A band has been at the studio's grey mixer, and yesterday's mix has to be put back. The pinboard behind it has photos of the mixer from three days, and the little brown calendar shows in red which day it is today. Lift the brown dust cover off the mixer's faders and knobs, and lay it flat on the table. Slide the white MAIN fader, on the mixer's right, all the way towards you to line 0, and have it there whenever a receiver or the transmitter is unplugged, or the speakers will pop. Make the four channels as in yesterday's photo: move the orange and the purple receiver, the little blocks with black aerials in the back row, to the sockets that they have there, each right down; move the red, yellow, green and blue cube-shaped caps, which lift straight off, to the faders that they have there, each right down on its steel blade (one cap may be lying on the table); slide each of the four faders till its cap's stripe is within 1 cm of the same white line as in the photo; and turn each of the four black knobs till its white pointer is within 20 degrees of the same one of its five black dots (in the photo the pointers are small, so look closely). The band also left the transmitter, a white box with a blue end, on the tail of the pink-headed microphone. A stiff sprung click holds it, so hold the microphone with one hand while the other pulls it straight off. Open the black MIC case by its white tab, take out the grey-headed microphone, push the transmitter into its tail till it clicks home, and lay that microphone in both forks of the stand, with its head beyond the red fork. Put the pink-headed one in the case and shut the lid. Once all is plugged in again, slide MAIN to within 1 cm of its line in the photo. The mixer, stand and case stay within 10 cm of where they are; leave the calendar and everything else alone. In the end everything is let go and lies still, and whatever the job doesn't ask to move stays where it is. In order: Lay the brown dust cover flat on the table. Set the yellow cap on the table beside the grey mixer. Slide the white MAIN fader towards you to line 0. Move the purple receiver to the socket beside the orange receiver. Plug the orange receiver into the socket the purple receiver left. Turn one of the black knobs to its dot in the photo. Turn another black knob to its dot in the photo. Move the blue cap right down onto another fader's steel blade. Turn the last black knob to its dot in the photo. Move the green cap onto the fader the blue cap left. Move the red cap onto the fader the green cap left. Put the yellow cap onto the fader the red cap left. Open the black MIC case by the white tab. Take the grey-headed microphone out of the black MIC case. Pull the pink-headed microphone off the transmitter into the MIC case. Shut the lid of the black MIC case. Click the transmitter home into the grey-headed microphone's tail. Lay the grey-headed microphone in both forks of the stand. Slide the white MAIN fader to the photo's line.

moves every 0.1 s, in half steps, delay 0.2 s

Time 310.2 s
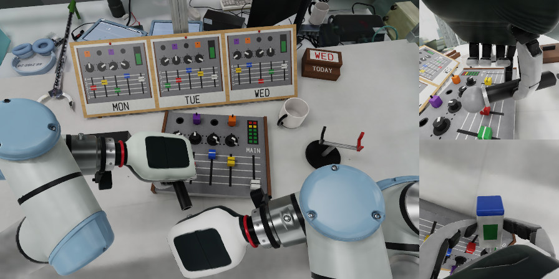C563 R491653256488595529408500460031 L474653294501600498593500538029

hold
R498500503
R495500509
R496500511
R495498513501502503490
R498498508
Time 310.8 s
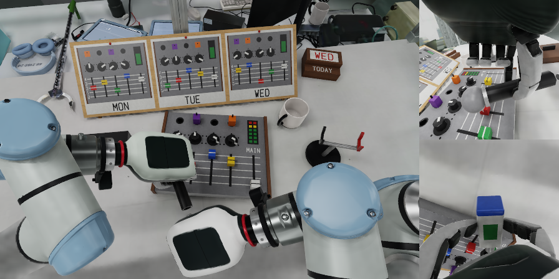C563 R491653256488595529408501460031 L474653294501600498593500538029

R498500508
R499500506
R497500510
R497500510
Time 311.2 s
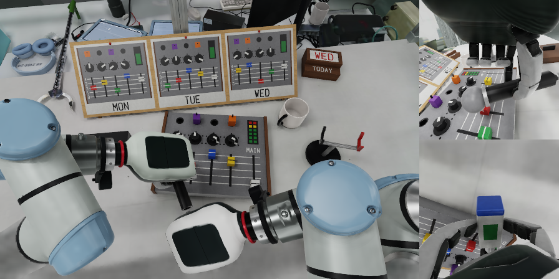C563 R490653258487595529408500461031 L474653294501600498593500538029

R496500507
R498498503
R498498503
R497498505
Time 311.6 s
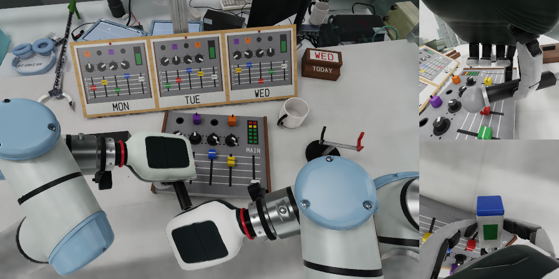C563 R490653259487595529408500461031 L474653294501600498593500538029

R496498507
R496500507
R497500505
R497500505
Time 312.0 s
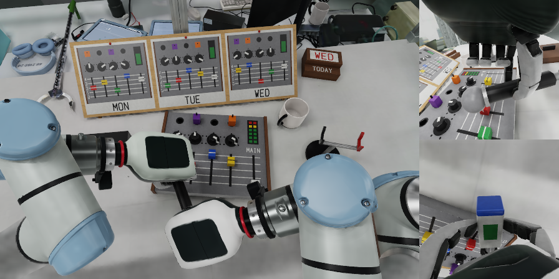C563 R489653260487595529408500461031 L474653294501600498593500538029

R497500505
R496498507
R496498507
R496498507
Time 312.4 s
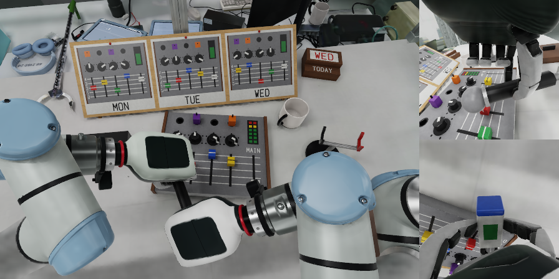C563 R489653261487595529408500461031 L474653294501600498593500538029

R497498505
R496498502
hold
hold
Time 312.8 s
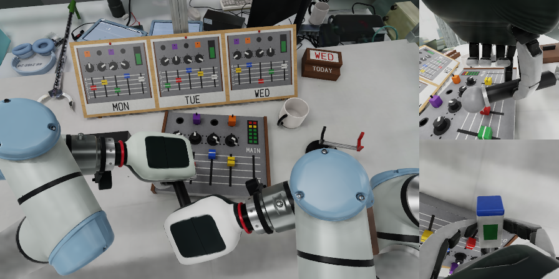C563 R489653262487595529408500461031 L474653294501600498593500538029

R497498505
R495500509
R493500512
R494500510
R494498510
R494498510
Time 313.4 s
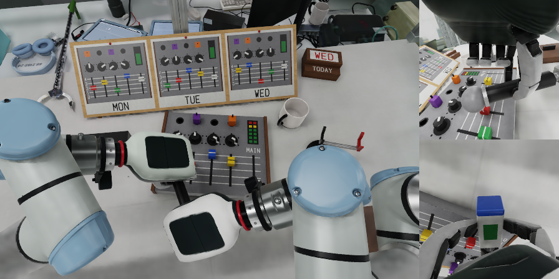C563 R488653263487595529408500461031 L474653294501600498593500538029

R495498509
R495498509
R496498507
R496498507
